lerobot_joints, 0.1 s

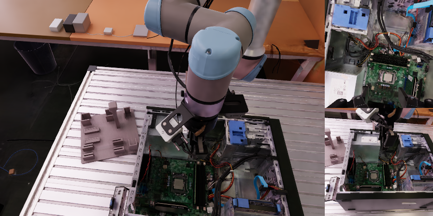R joints 65 -95 111 -106 -90 58, 455 -64 238, 0 0 -100, 99 13 0, 55. Camera 744 -117 756, -62 -6 -79, -10 100 0
{"j1.pos": 65.5, "j2.pos": -94.9, "j3.pos": 110.8, "j4.pos": -105.8, "j5.pos": -90.4, "j6.pos": 58.0, "grip.pos": 63}

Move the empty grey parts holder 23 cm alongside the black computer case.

{"j1.pos": 56.0, "j2.pos": -98.8, "j3.pos": 114.5, "j4.pos": -105.8, "j5.pos": -90.4, "j6.pos": 46.4, "grip.pos": 62}
